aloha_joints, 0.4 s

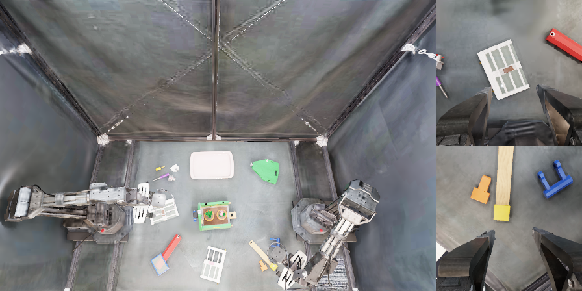R joints 59 -6 41 -18 59 109, -193 -288 71, 18 19 -97, 75 -66 1, 44. L joints 9 -38 48 -2 60 8, 24 246 166, 0 -35 -94, -100 0 0, 55. Camera -208 8 1243, 44 -2 -90, 0 -100 3
[0.151, -0.666, 0.841, -0.042, 1.041, 0.143, 0.89, 1.032, -0.108, 0.723, -0.306, 1.024, 1.911, 0.72]

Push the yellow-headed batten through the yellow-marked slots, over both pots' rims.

[0.151, -0.666, 0.841, -0.042, 1.041, 0.143, 0.89, 0.995, -0.059, 0.698, -0.289, 0.988, 1.934, 0.70]
